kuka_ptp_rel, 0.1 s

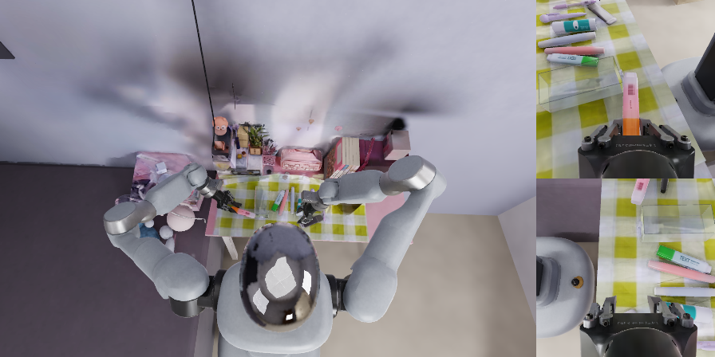R joints 41 63 -123 104 70 -11 -16, 384 -105 96, 0 35 -94, 100 0 0, 48. L joints 11 -35 55 -77 -22 -5 63, 422 180 62, -16 -55 -82, -96 28 0, 25. Camera -94 15 1361, 47 2 -88, 4 -100 0

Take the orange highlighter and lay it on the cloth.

R: PTP_REL {A1 -1.49, A2 -1.11, A3 -0.34, A4 -4.15, A5 -6.97, A6 4.65, A7 -4.55}
R: GRIP(48.3)
L: PTP_REL {A1 0.62, A2 0.44, A3 -0.05, A4 1.81, A5 -0.18, A6 -1.39, A7 -0.43}
L: GRIP(0.0)
